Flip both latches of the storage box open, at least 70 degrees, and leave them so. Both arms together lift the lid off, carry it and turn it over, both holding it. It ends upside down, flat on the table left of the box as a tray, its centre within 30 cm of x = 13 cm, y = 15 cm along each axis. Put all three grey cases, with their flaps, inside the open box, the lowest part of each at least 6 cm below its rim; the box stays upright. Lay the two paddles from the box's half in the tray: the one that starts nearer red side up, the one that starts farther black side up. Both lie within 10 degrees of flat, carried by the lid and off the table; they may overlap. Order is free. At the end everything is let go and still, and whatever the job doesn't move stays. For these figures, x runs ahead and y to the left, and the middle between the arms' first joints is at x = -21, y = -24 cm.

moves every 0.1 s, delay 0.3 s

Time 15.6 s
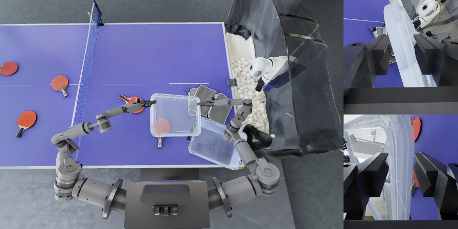C570 R546806382403524502523594524031e592752326 L466771373579542545560433457028e330753302

R500500500500500500495
R500500500500500500495
R500500500500500500506
hold
hold
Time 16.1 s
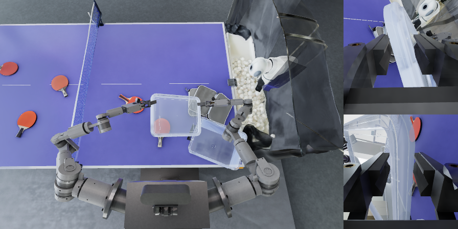C570 R547806382403524502524594524028e592752326 L466771373579542545561433456028e330752303

L502501500493502500514
L503501500485503500506
L502499500482503499500
L503498500481504499500
L503499500481503499500
L503497500483502499500
L502499500491501499495e509500507
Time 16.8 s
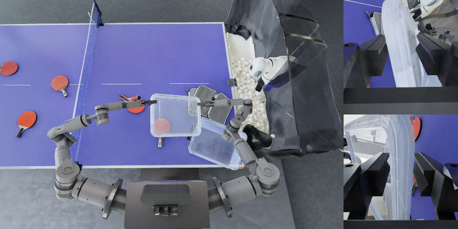C570 R547806382403524502524594524029e592752326 L467772373581550532559426467035e330743310

L501499500498500499495e504504501
L500501499499500500491
L500500500499500500491
L500500500499500500491
L500500500500500500491
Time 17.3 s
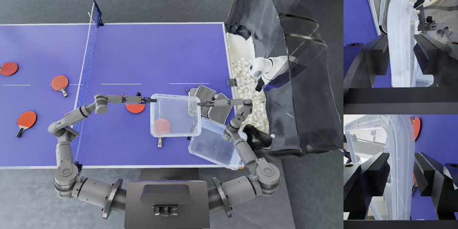C570 R547806382403524502524594524029e592752326 L467773374581554520558421479028e333738315

L500500500500500500495
L500500500500500500491
L500500500500500500495
L500500500500500500495
L500500500500500500495
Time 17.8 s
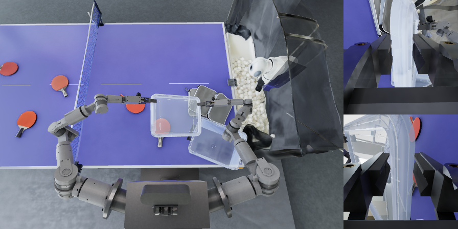C570 R547806382403524502524594524028e592752326 L467773373582555519558421479022e333738315

R501490501501500497500 L498498500501500497506
R501480501502500495500 L495495498502500495500
R495467502506500495500 L489493495505499492500
R491459503510499494500 L484492492509499491500
R481452505516496496500e466490496 L475492487515498491500
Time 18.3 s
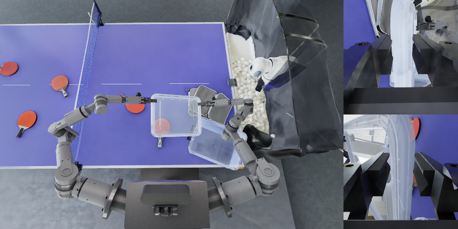C570 R548804382404526503526593526028e589751326 L467771373583551520555420478021e332739312

R473447506521494498500e469495493 L469491482521497490500
R469453502524492501500 L466492480524496493500
R466457499526491504500 L467495477525496495500
R469467495524491505500 L472497478525497497500e476503451
R472476491522492506500e489514487 L475501479522497499500e479492464
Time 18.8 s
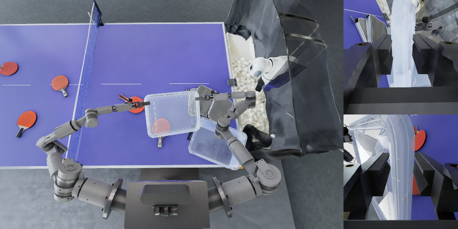C570 R539781384406532506530579553028e572744325 L456765367590528534542422454021e316744293

R475483487521492506500e492521484 L476503480520497501500
R476487484521491506506 L477501481522498502500e485485477
R475490481523491507500 L477504478523499502500e488487479
R473491478526491508500 L475504475526499504500
R472496474525489508506e495523481 L475509472527500505500
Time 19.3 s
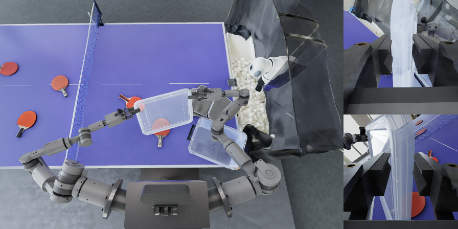C570 R524766380402520503513549586026e564747320 L441763356588507547544450426022e303741272

R472500471525488507500e499525481 L475511470527501504500
R474506467526488506506 L476514468526502505500
R475510465525488505500 L477516467526504506500
R475515462525487504506 L477521465525506507500
R476519460525486502500 L477525464525507507500e501506490
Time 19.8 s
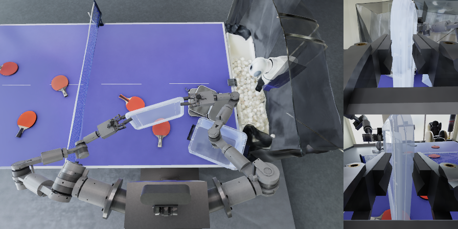C570 R510764367401508489489501599023e560756312 L428767342588490547547497412022e299737262

R478525457524486501506e500521478 L478527462525508508500e501507492
R479529455525487500500e500524474 L479531460524509510500
R479535456525487498506 L477535462523510512500
R477538458525487496500 L474538463523510514506
R475541462525488494500 L472540467522510515500
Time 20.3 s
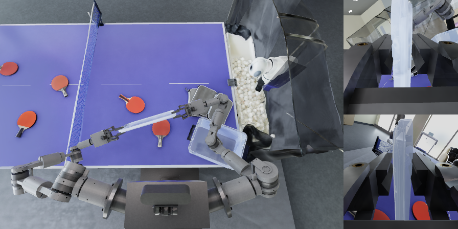C570 R497773345406513469466453582019e558764302 L416780323594485530533547418020e299738258

R474543466525488492500e499518472 L471544470520509516500
R473546469523489490500e503519472 L469546475519509517500
R474547474523490490506 L468547479517509518500
R472549475522492490500 L468546482516507518500
R471548477521494491506 L466545483515506518500e495488492
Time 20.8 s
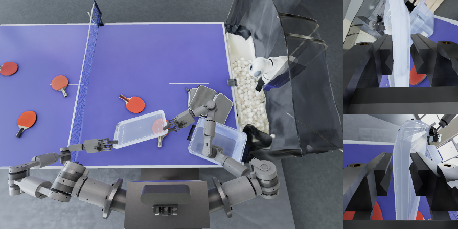C570 R483795325417540461445427541022e555774286 L402802304599505509501582443020e298735257

R470548477518497493500e511520465 L465544483513506519500
R470548477517498495506 L465542483512505519506
R470548478515499498500 L464540484510504518500
R469547478513501501500e516515466 L464538484508503518506
R470546479511502502500e517513470 L466538486507503517500
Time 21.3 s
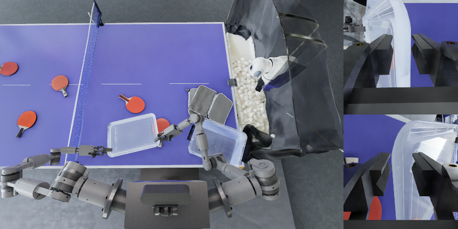C570 R468822312430566473430428505027e556782269 L384827295592538503464589472024e295728255

R472546480510501503500 L468538486506502516506
R481543486507500502500 L478536490505501511500
R489540491504500501500 L486535494502500506500
R496529497e518507513 L496526498501500503506
R500517500e513504513 L500517500
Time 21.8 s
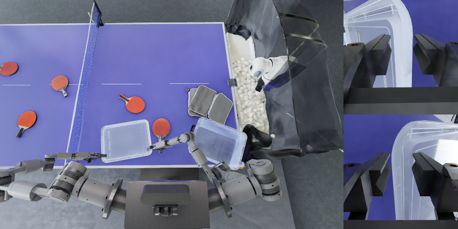C570 R452847301428569489432427492028e564789253 L366847288576564506437577489029e293722251

R500508501 L500508500
L501502500
hold
hold
hold
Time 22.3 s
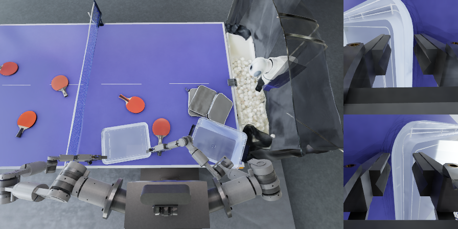C570 R450857299427568491433427490028e570791257 L364857287574567507433574491029e295729249

R503500500501499500514 L497500500500499500514
R505499500501499500510 L495499500500500500510
R508499501500500500507 L492499499499500500507
R510499502e520505514 L489500499
R512499502e525506518 L488500498
R514499502 L487499498
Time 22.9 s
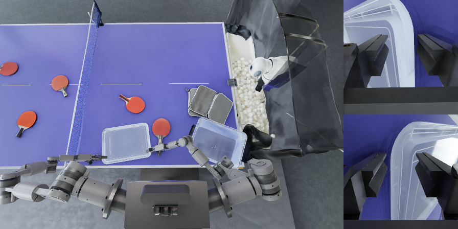C570 R451857300427568491433427489037e572792258 L364856287575566507434575491037e295729249

R515490503500500500523 L487490499500500500516
R515480502499501500523e522503511 L487481499500500500516
R521471515496513500516e527505504 L509478507496503501511
R529466527492523499500 L532478514493506501500
R534471537490531500500 L549483522493508501500
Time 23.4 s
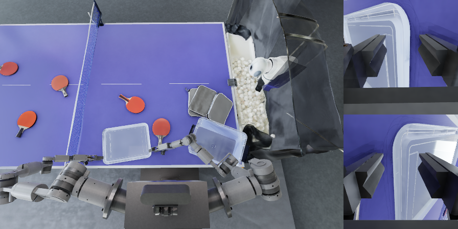C570 R458853300427568491433427490050e581794261 L356854286574567507434574490046e294727250

R537481543487537500500 L558490527492510502500
R540486547487537499500 L561494529493511502500
R542491549487536499500 L562495529494510503500
R543495550486535499500e490498500 L564497527495510505500
R543496549486535498500e489497513 L564499525496511506500
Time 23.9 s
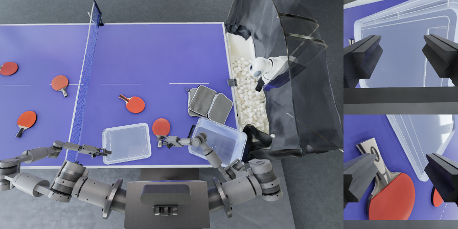C570 R475840320430570517441431541058e588796254 L378846295572569488430570487051e297724266

R544497551487533498500 L564500524496510508500
R544499551487533499500 L565502523497510510500
R544499549488533500500 L565503522498510512500
R545498547488533501500e494494535 L565503521499510513500
R547498546489533503500e502494540 L565501520501509514500
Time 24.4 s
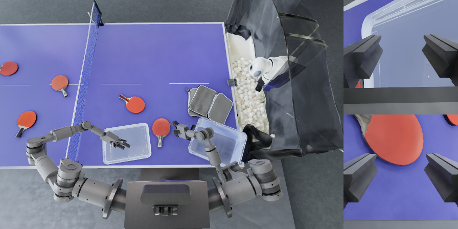C570 R499837347452579538484449585058e580794255 L411846307559574467420559490051e315736295

R549497548490532503500 L567499518502507516500
R550497545490534504500 L566495517505506517500
R550497543491534505500e500489535 L567491517508505518500
R551497541493534506500e506489536 L561491515510503519500e610468520
R553496541494536507500 L558492513512502520500e613468504
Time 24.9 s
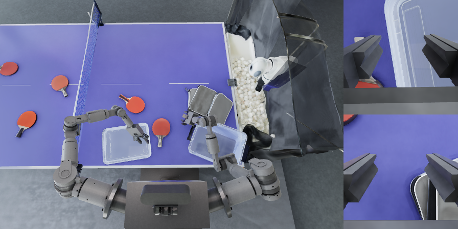C570 R524837372475587543544471585058e573789271 L446847316531586460406534501051e357738325

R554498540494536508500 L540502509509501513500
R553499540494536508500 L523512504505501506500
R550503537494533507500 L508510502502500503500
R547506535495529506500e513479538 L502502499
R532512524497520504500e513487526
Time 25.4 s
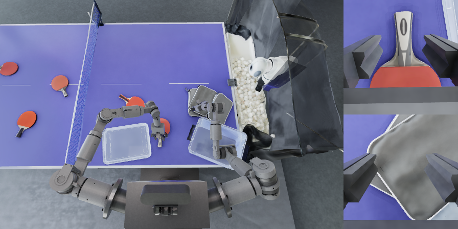C570 R551836394492591540592491539058e573782288 L473846323502596474400503507052e405727332

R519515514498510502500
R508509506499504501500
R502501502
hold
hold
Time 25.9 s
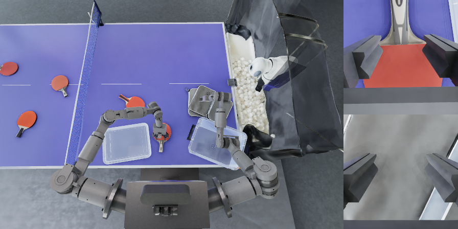C570 R569841407499594535600500501058e577774303 L475848323500597475400502507052e409728330

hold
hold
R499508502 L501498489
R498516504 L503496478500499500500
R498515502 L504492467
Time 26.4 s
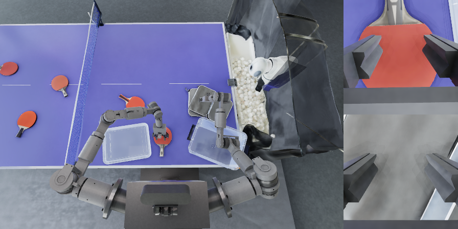C570 R569842407499594535600501500058e577774303 L475848323500597475400502507052e409728330

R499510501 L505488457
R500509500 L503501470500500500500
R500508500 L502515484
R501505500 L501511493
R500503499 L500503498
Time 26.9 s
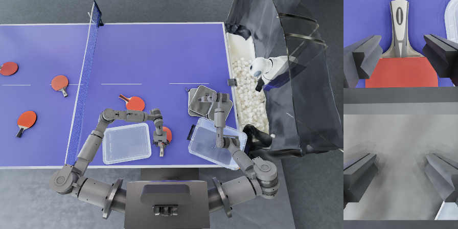C570 R567847409499593536600501501058e577774303 L476845307500597474400501505052e409725331

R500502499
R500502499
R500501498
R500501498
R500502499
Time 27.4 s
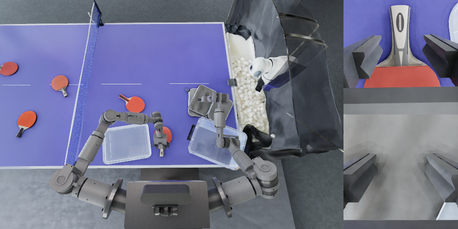C570 R567848410499593537600501500058e577774303 L476849305500597474400501505052e410727330

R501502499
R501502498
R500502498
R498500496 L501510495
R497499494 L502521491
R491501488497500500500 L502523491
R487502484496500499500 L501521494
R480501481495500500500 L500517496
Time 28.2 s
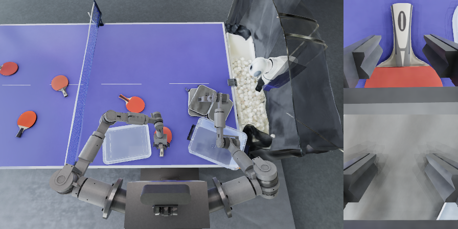C570 R568847410499593537600501500059e577774303 L477851304500597475400501505052e411729330

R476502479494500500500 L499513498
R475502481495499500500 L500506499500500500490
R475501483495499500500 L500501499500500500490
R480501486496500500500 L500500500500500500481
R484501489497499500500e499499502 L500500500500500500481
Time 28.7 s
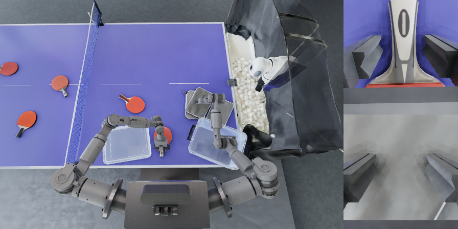C570 R560847402500595530600500499059e572773302 L477860302500597474400501505050e413735327

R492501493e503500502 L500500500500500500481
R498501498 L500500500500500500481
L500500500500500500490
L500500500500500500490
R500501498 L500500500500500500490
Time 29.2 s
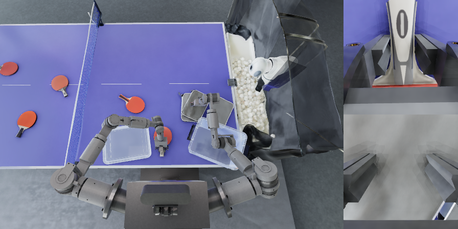C570 R552847397500597526600500499059e569772302 L477861302500597474400501505030e413735327

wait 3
L500484500
L500467500
L486468504500495500490
L472476509500490501490
L461489512499487501490
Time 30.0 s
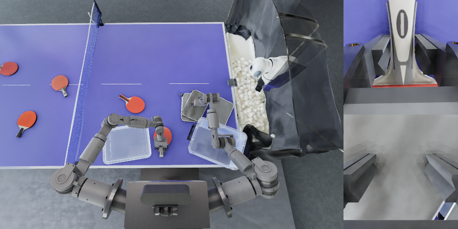C570 R552847397500597526600500499059e569772302 L476857301499597474400501505030e411733328

L456500512499484500490
L453498511500483500490
L452493510501483499490e445479507
L455500508501485499490e451484503
L459508508501486500490
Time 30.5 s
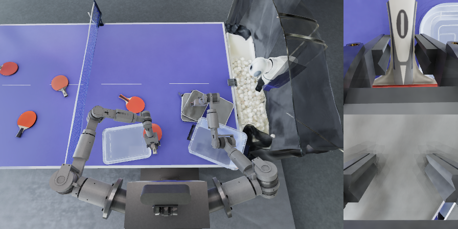C570 R552847397500597526600500499059e569772302 L459848305505596474402500482030e392724335

L476516507501492500490
L491521501
L499519499
L499516499
L499509499500499500522
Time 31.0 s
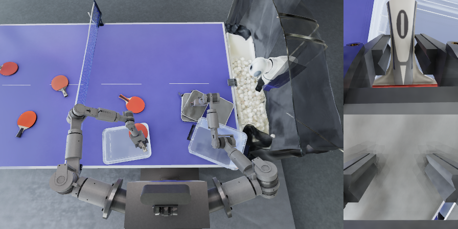C570 R552847397500597526600500499059e569772302 L440852309511597477408501460030e370720335

L500502499500499500522
L500500500500500500518
hold
hold
hold
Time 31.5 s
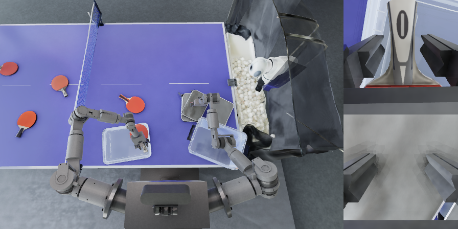C570 R552847397500597525600500500059e569772302 L440857309512597477409501459048e371724334

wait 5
L499485501
L499470502
L502466507501500499515
L505466511502500498515
L521481524507501491511
L536496538512501486500
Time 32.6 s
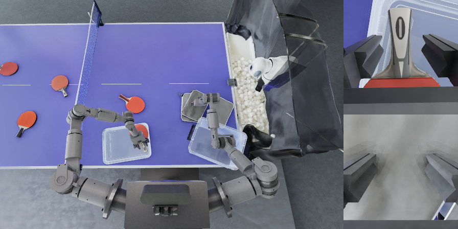C570 R552847397500597525600500500059e569772302 L440850309511597477408501460051e370720335

L543505543513500484500
L546511545513500482500
L546513545512499482500
L545514545512497483500e507523497
L545513546511496483500e510526495
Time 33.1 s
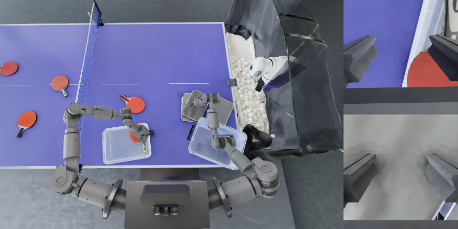C570 R552847397500597525600500500059e569772302 L455844327532594494411528463063e366717335

L546510545511498482500
L547506543513498481500
L549502542515498481500
L550499538517500482500
L552495537518500482500
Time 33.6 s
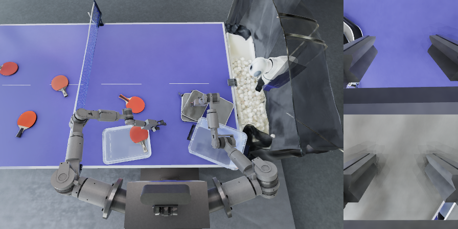C570 R552847397500597525600500500059e569772302 L480849354562577517429564470063e370732331

L550498532515501485500
L549503527512501488500
L539504518508502494500
L528507508503501498500
L515504504
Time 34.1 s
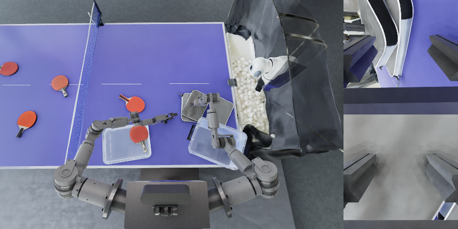C570 R552847397500597525600500500059e569772302 L507848376581546537454588493063e385754322

L505500498
hold
hold
hold
hold
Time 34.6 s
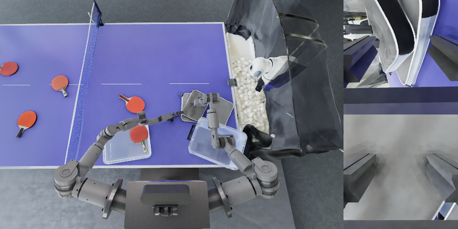C570 R552847397500597525600500500059e569772302 L517849380583540538457590498063e403759316

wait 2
R495501498 L505505502500502500500
R490501496 L509510504500503499500
R484501495 L508505501
R479502494 L503500500
R480501494
R483501494
R490501496e503501501 L500500499500500500490
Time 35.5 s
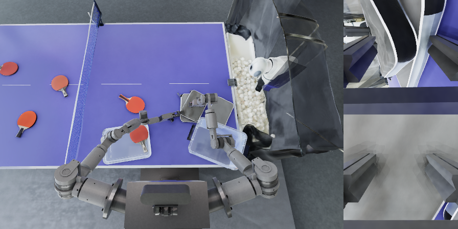C570 R548847396501597526600500499059e567771302 L519852381584540537458591499064e410761312

R497501497e506502502 L500500499500500500490
R500502498 L500500500500500500481
R499502499 L500500500500500500481
L500500500500500500481
L500500500501500500481
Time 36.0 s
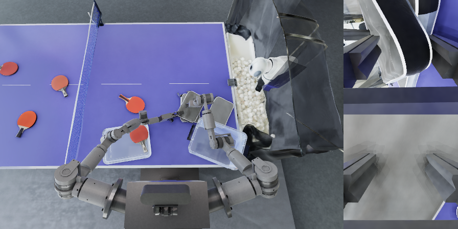C570 R542847394500597526600500500059e566771301 L518853381584540536457590499054e410762312

L500500500501500500490
L500500499500500501490
R499484499 L500500499500501501490
R499467499
R506459503 L500491500
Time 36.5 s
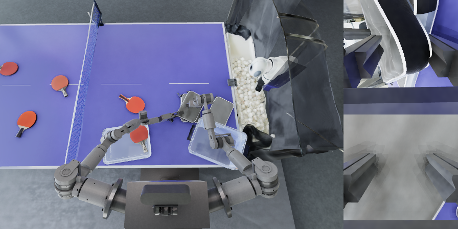C570 R542848394501597525600499500059e566771302 L518853381584540537458591499049e409761312

R513457507501501500500 L499483500500500500481
R528458515503502501500 L499478500500500500490
R543459523504501501500 L498478502500499500481
R549461526504502500500e528492522 L500473502499499499481
R551463527504502500500 L503468500499500500481
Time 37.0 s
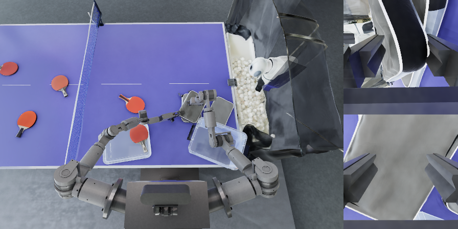C570 R545831394500597525600500500059e566768304 L520847380585539536458591500043e405757317

R551464527505502500500 L506464502500500500481
R551463527505503500500 L508461502500500500481
R550462526506503499500 L508467501499500500481
R550460525508503498500 L507473501499499499481
R549460524507503499500 L504486501500500500490
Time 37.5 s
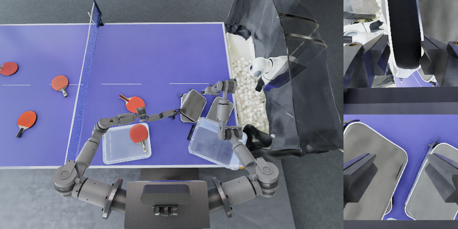C570 R571811409501595532600500497059e579764315 L521831380584540536457590501030e394748325

R548459525506503500500 L501497500499500500490e501494503
R545460524506503500500e517479517 L500498500500500500490
R543462523506503500500e515479515
R531472517504503500500
R523481512503502500500
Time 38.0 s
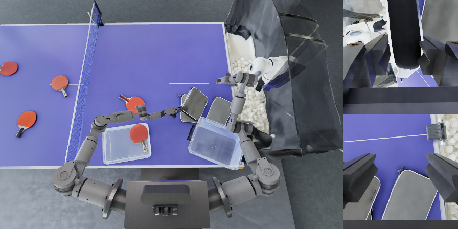C570 R597789423504590544600500491059e591756324 L523823380584540536457590500029e391744327

R511490506
R503497502
hold
hold
hold
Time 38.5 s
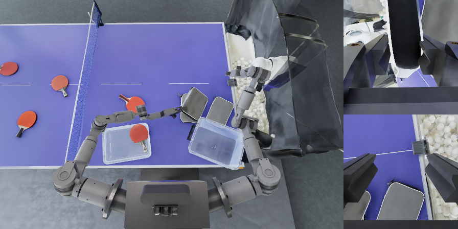C570 R609778429506587549599500488059e597749329 L523823380584540536457590500029e390744327

L492490508503499500490
L485479516507499500490
L468487533513497499490
L455497546519496499490
L451505545520497500490
L453506542521498500490e495511493
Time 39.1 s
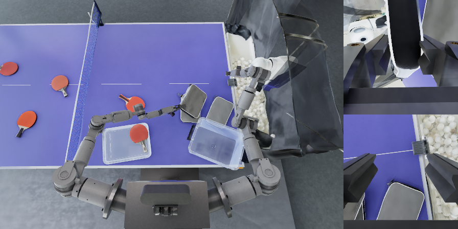C570 R609778430506587549599500488059e597749329 L519816386584536541458590508029e385746327

L465496520526503500490
L474486500529507501490
Re507501500 L487475473531512503490
Re507501500 L499465451534517504490
L505462446530518504490
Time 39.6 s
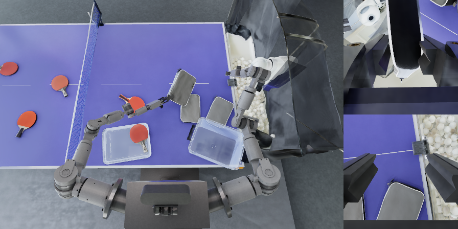C570 R609778430505587549599500488059e597749329 L495815404584515553458578546029e376752323

L510463443527517505490
L512464444526516505490
L515465442524517505490
L516466443523517506490e492464516
L517466443523516506490e495460517
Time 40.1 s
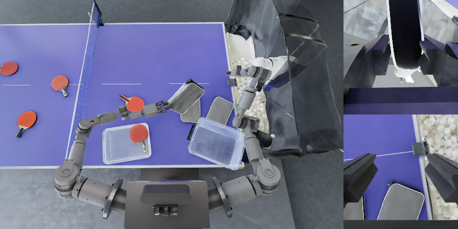C570 R609777430505587550599501488059e598749329 L498797377596498528474533591029e366748324

L518467444521515507490
L519469443521515508490
L522471442520515509490
Re507501500 L524474443519513509490
Re507501500 L528478443518512511490
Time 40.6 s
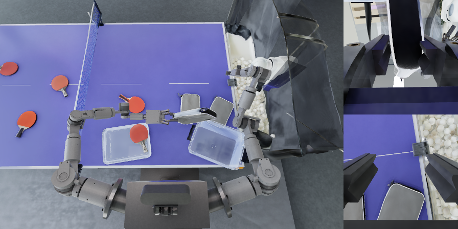C570 R609777430505587550599501488059e598749329 L507779344600506497503490599029e362729331

L531484443516510513490
R487513497499497500500 L538495446513506516490
R474524494498494499500 L543506450509503520490e577445499
R462537491497490499500 L545522459505499521490e592449488
R454545490497488500500 L547535466504496521490
